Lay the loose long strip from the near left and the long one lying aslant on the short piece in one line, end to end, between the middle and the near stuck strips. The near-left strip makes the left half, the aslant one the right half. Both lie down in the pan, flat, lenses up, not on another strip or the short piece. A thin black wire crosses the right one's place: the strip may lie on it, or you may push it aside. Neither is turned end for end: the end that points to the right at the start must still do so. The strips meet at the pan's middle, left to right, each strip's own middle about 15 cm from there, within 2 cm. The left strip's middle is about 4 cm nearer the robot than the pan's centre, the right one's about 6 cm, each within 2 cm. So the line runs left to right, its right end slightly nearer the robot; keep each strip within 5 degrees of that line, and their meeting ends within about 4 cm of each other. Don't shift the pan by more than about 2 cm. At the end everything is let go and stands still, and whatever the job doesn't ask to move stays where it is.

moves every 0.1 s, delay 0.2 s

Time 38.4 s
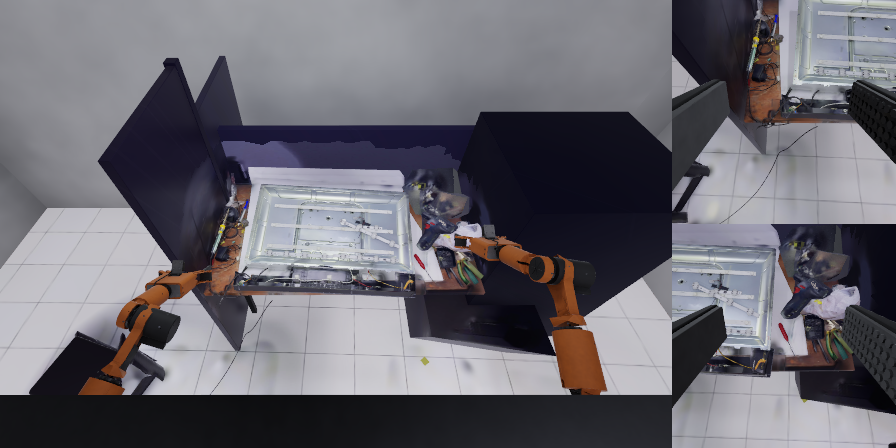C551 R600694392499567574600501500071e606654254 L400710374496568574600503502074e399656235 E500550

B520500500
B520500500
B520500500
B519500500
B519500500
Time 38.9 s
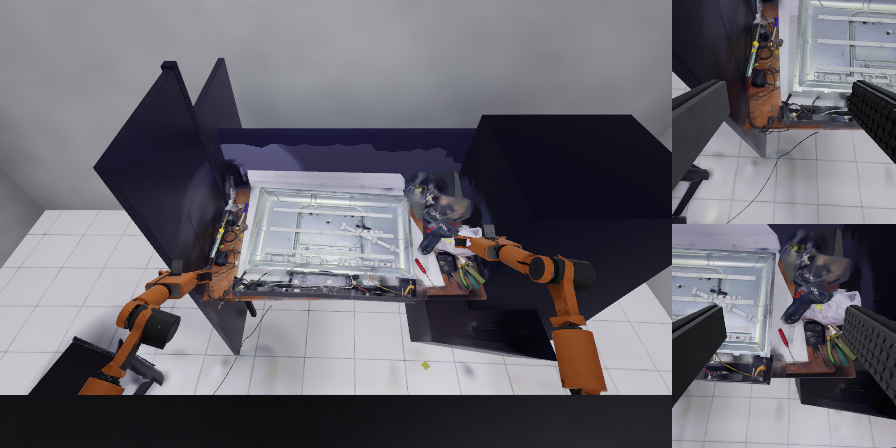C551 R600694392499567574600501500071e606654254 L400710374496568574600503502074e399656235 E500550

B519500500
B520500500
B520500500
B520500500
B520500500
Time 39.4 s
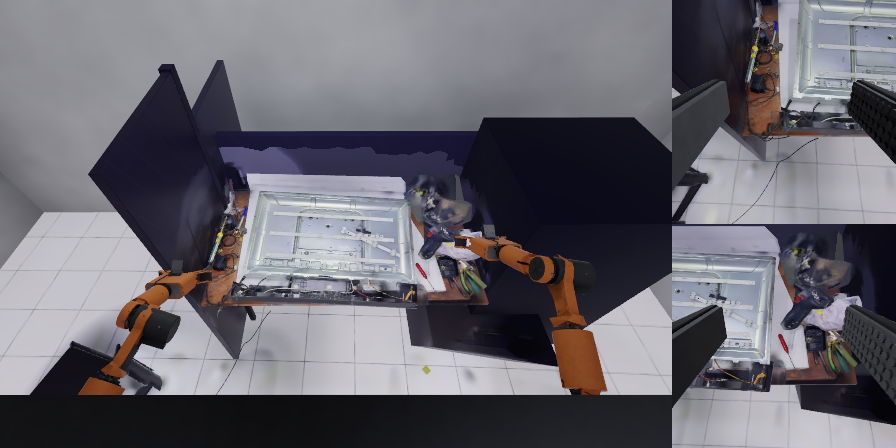C551 R600694392499567574600501500071e606654254 L400710374496568574600503502074e399656235 E500550

B520500500
B520500500
B520500500
B519500500
B519500500
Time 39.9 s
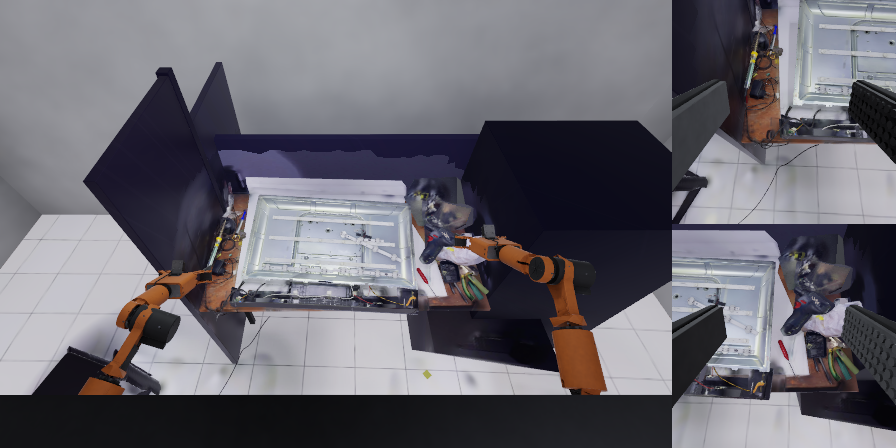C551 R600694392499567574600501500071e606654254 L400710374496568574600503502074e399656235 E500550

B519500500
B520500500
B520500500
B520500500
B520500500
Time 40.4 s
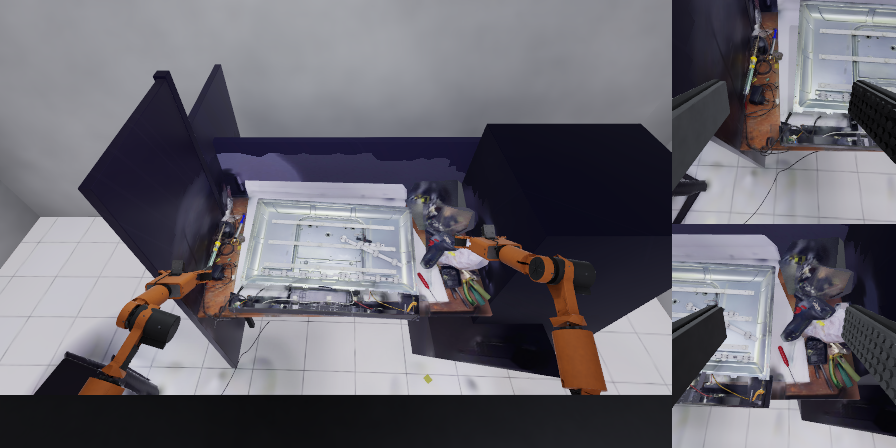C551 R600694392499567574600501500071e606654254 L400710374496568574600503502074e399656235 E500550

B520500500
B519500500
B519500500
B519500500
B520500500
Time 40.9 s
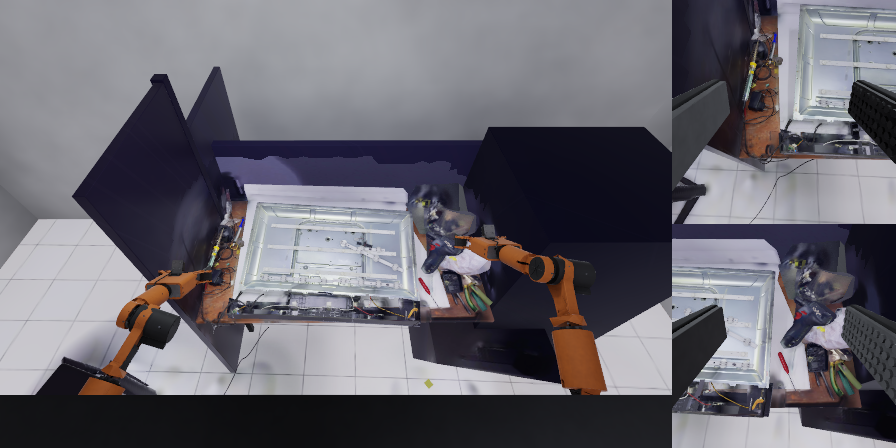C551 R600694392499567574600501500071e606654254 L400710374496568574600503502074e399656235 E500550

B520500500
B520500500
B520500500
B520500500
B520500500
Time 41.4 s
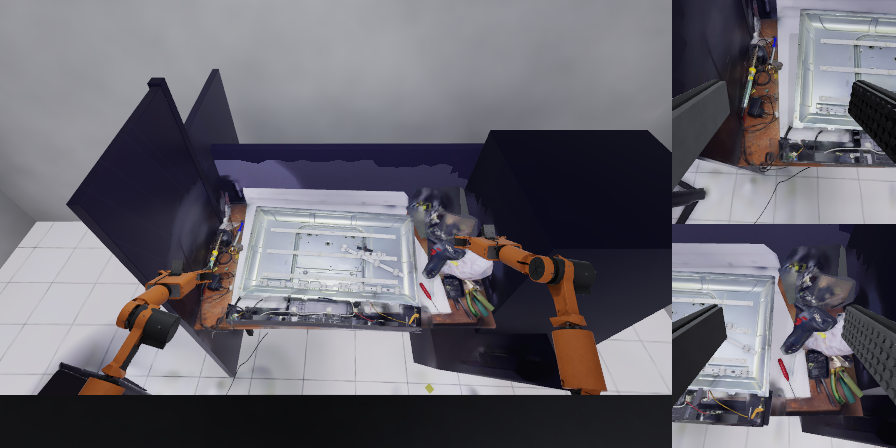C551 R600694392499567574600501500071e606654254 L400710374496568574600503502074e399656235 E500550

B519500500
B519500500
B519500500
B520500500
B520500500
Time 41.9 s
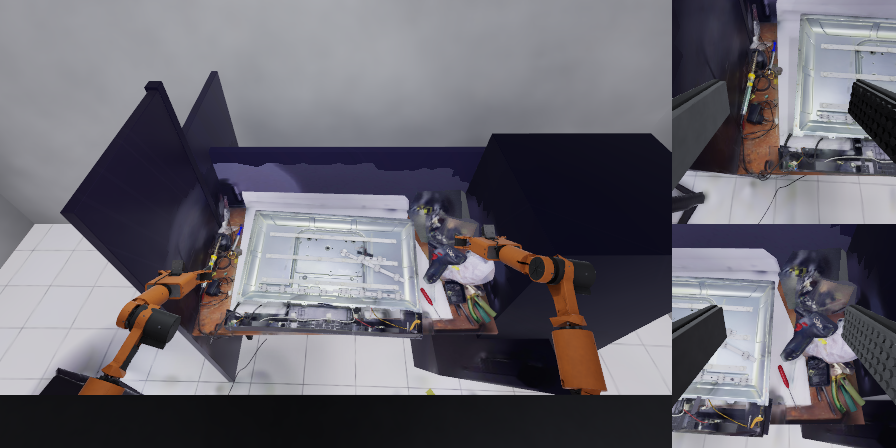C551 R600694392499567574600501500071e606654254 L400710374496568574600503502074e399656235 E500550

B520500500
B520500500
B520500500
B520500500
B519500500
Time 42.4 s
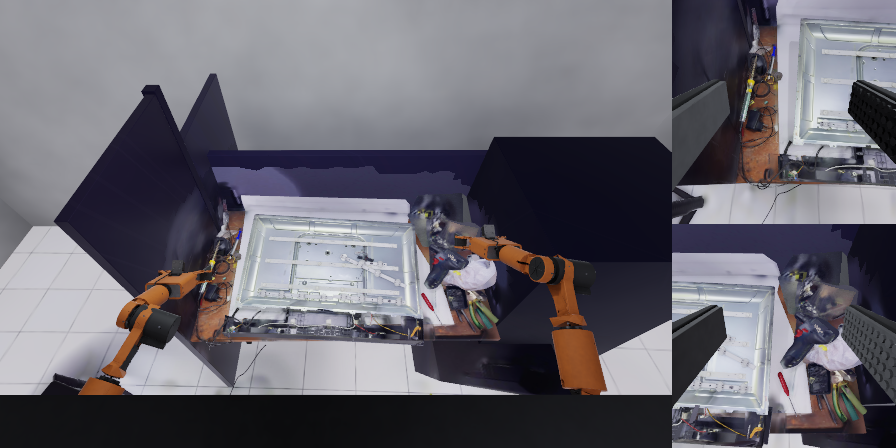C551 R600694392499567574600501500071e606654254 L400710374496568574600503502074e399656235 E500550

B519500500
B519500500
B520500500
B520500500
B520500500
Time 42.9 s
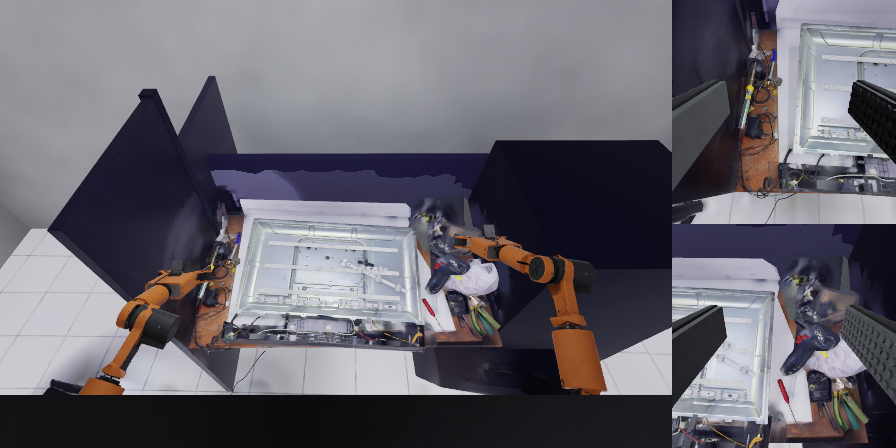C551 R600694392499567574600501500071e606654254 L400710374496568574600503502074e399656235 E500550

B520500500
B520500500
B519500500
B519500500
B519500500
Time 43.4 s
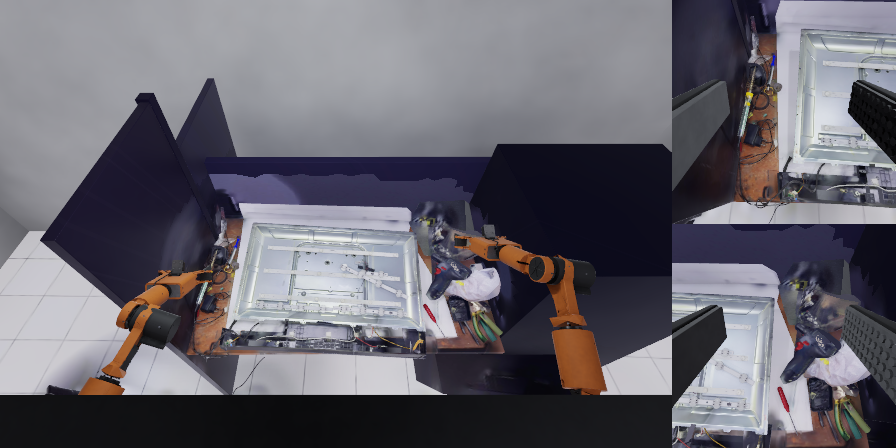C551 R600694392499567574600501500071e606654254 L400710374496568574600503502074e399656235 E500550

B520500500
B520500500
B520500500
B520500500
B520500500
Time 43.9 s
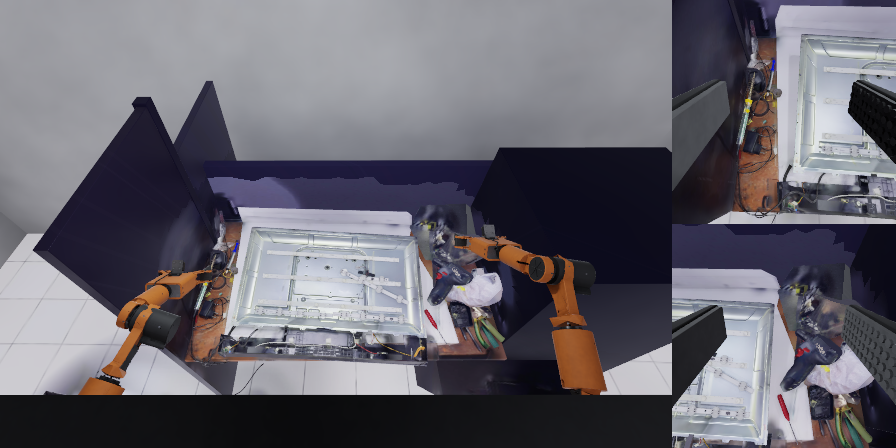C551 R600694392499567574600501500071e606654254 L400710374496568574600503502074e399656235 E500550

B520500500
B519500500
B519500500
B519500500
B520500500
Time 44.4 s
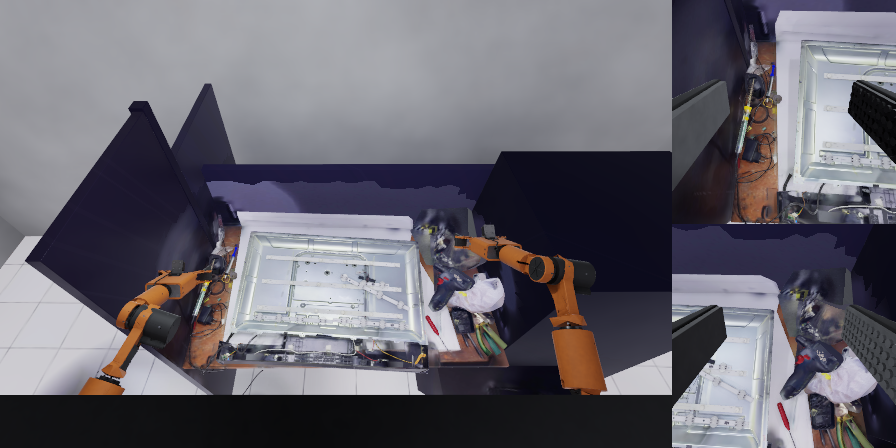C551 R600694392499567574600501500071e606654254 L400710374496568574600503502074e399656235 E500550

B520500500
B520500500
B520500500
B520500500
B520500500
